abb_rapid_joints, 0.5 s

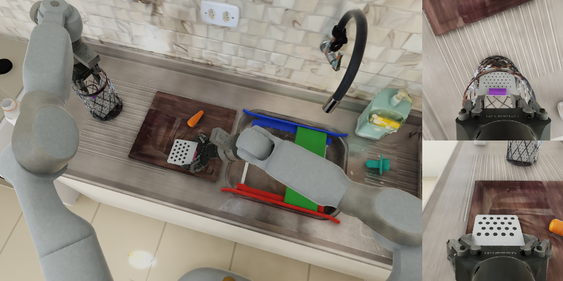R joints 17 88 -76 68 71 -23 -25, 488 282 141, 1 73 -69, 100 -1 0, 92. L joints 137 50 -49 -26 -40 -42 73, 596 631 248, 5 13 -99, -94 33 -1, 47. Camera 173 102 1025, 40 11 -91, 27 -96 0
T_ROB_R: MoveAbsJ [16.9,87.8,-76.5,67.8,71.1,-22.6,-25.4], vmax, fine, tool0;
T_ROB_R: g_MoveTo 91.9;
T_ROB_L: MoveAbsJ [136.8,49.6,-48.6,-26.1,-40.1,-42.3,73.1], vmax, fine, tool0;
T_ROB_L: g_MoveTo 46.6;

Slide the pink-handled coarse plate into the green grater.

T_ROB_R: g_MoveTo 50.9;
T_ROB_L: MoveAbsJ [120.2,51.1,-41.8,-44.9,-29.4,-29.4,68.6], vmax, fine, tool0;
